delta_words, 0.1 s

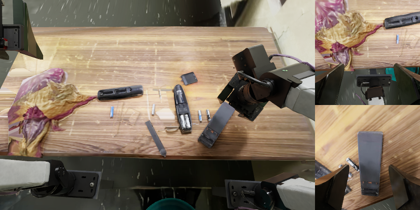R 239 516 243, 17 91 38, 77 11 -63, 68. L -339 299 290, 5 89 46, 100 -3 -5, 87. Camera 594, -2 90 44, 100 2 0

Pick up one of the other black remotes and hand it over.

R right 2 down 25 away 7 tipaway 1 cw 3 tipleft 1 open 1 L right 0
